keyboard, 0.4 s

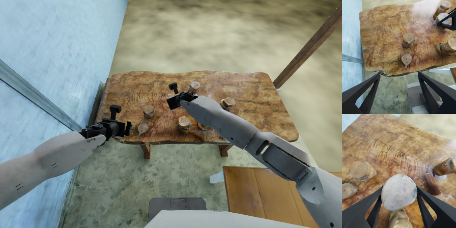R 20 710 535, -31 77 55, 87 0 49, 72. L -247 637 332, 12 77 63, 98 0 -19, 89. Head 0 58. Camera 849, 0 85 53, 100 0 0

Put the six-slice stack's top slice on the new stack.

R> a46 f3 s3 x40
